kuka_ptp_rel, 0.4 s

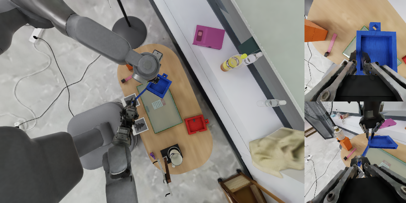R joints -28 52 -51 116 58 -25 24, 333 139 255, 38 71 -60, 83 -55 -13, 14. L joints 2 -47 51 -91 -145 3 -77, 477 219 184, 11 9 -99, 62 -78 0, 14. Camera 411 54 841, 2 6 -100, 93 -37 0

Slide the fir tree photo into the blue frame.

R: PTP_REL {A1 0.01, A2 -0.20, A3 0.06, A4 0.34, A5 0.05, A6 -0.02, A7 -0.04}
R: GRIP(25.6)
L: PTP_REL {A1 -0.03, A2 -0.12, A3 -0.01, A4 -0.02, A5 -0.02, A6 -0.04, A7 -0.06}
L: GRIP(0.0)
